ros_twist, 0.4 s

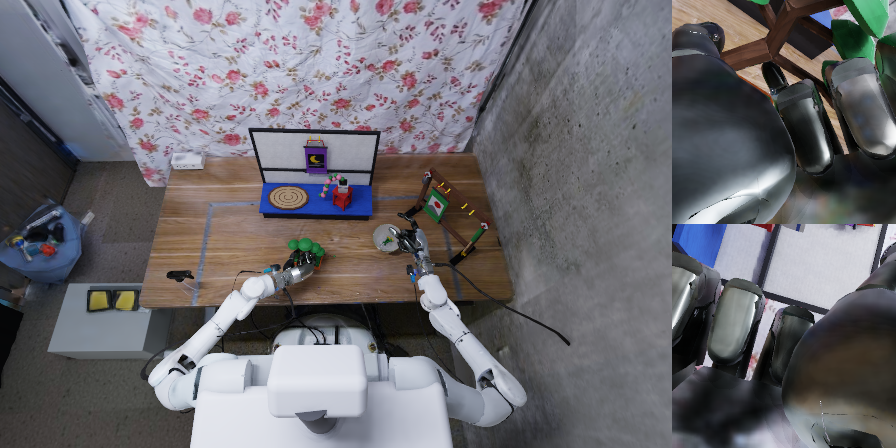R 534 -256 252, 55 80 25, -81 43 39, 81, tips -8 -126 242, -9 -223 241, 9 -149 145, 31 -152 139, 49 -153 126. L 506 82 86, 97 -1 -26, -2 -100 -1, 35, tips -34 150 227, -34 196 225, -17 159 128, 3 162 122, 21 171 111. Camera -80 -21 1379, 48 -2 -88, -2 -100 1

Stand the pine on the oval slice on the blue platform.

right_twist: {linear: {x: 0.000, y: 0.000, z: 0.000}, angular: {x: 0.00, y: 0.00, z: 0.00}}
right_gripper: {position: 0.083}
right_thumb: {thumb_x: 0.000, thumb_y: 0.000, thumb_z: 0.000}
right_index: {index_x: 0.000, index_y: 0.000, index_z: 0.000}
right_middle: {middle_x: 0.000, middle_y: 0.000, middle_z: 0.000}
right_ring: {ring_x: 0.000, ring_y: 0.000, ring_z: 0.000}
right_little: {little_x: 0.000, little_y: 0.000, little_z: 0.000}
left_twist: {linear: {x: -0.002, y: -0.001, z: 0.000}, angular: {x: 0.00, y: 0.00, z: -0.01}}
left_gripper: {position: 0.000}
left_thumb: {thumb_x: 0.010, thumb_y: 0.023, thumb_z: -0.010}
left_index: {index_x: 0.009, index_y: -0.029, index_z: -0.009}
left_middle: {middle_x: 0.000, middle_y: 0.000, middle_z: 0.000}
left_ring: {ring_x: 0.000, ring_y: 0.000, ring_z: 0.000}
left_little: {little_x: 0.000, little_y: 0.000, little_z: 0.000}
